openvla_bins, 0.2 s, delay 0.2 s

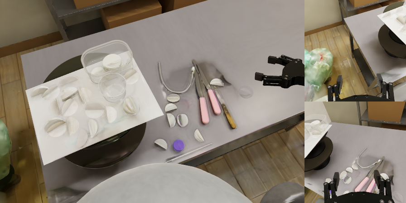R 287 -82 585, -73 -29 62, 64 -60 48, 71. L -461 227 402, -2 -45 89, 100 -2 1, 71. Camera 833, 0 -47 -89

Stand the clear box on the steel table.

102 118 130 129 110 126 255 128 128 128 128 128 128 255
